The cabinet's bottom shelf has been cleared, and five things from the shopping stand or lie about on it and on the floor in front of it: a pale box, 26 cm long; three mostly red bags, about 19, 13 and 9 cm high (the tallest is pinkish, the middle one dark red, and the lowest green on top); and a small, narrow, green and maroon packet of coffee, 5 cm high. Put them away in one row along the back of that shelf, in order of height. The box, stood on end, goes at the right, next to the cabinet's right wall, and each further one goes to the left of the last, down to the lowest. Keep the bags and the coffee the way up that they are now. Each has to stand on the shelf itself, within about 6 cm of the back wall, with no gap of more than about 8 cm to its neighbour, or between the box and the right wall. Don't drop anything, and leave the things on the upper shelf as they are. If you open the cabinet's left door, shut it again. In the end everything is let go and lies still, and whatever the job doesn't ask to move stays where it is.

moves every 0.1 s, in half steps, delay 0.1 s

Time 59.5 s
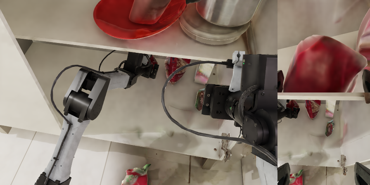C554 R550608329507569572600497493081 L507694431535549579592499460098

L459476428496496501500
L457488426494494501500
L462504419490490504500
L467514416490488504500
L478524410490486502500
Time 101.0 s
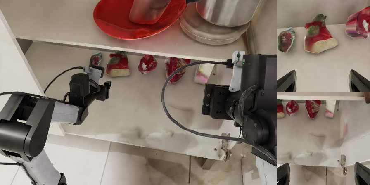C554 R550608329507569572600497493081 L460681394523540589597498475066

hold
hold
hold
hold
hold
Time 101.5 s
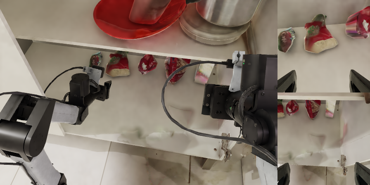C554 R550608329507569572600497493081 L460681394523540589597498475066

done
